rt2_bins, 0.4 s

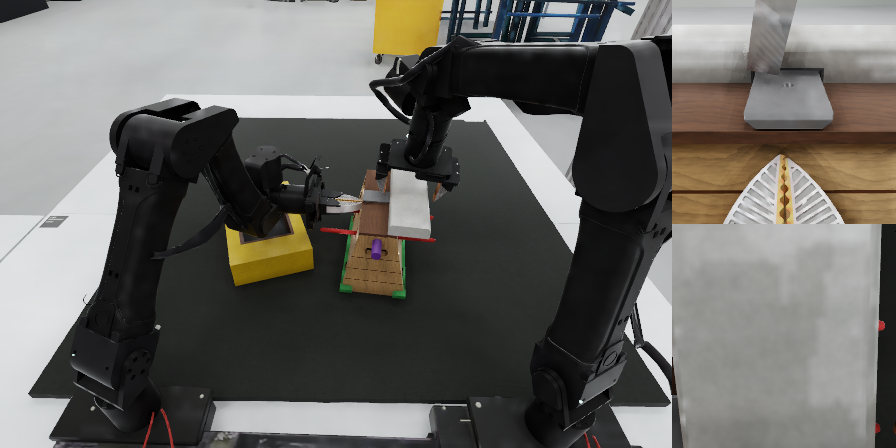R 346 -121 175, 25 4 -97, -14 -99 -8, 89. L 351 -22 137, -10 -100 0, -100 10 1, 0. Camera -208 -4 563, 76 3 -65, 4 -100 0

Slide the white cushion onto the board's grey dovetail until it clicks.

0 128 128 128 128 128 128 1 128 128 127 128 128 128 255
